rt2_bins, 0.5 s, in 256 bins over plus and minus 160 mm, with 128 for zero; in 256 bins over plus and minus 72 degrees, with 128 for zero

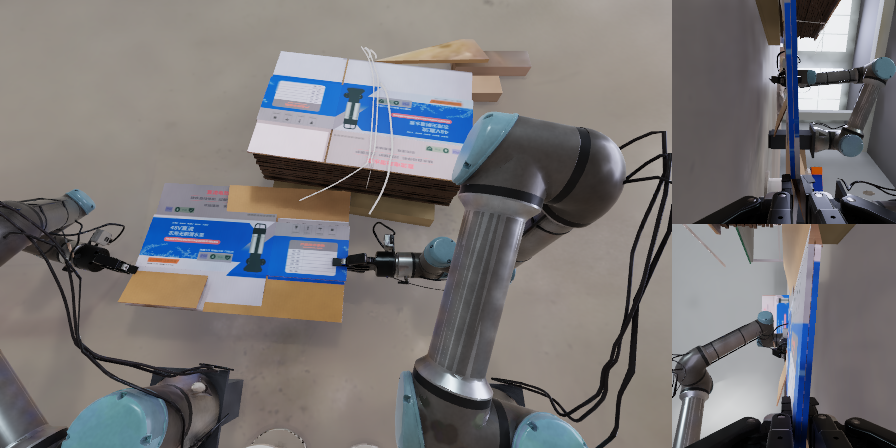R 369 10 95, -2 100 0, 0 0 -100, 14. L 324 608 93, -22 -98 -1, 1 -1 100, 11. Camera 124 -19 999, 38 4 -93, 5 -100 -2

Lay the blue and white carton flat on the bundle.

0 127 129 128 128 128 128 254 127 130 129 129 127 128 138
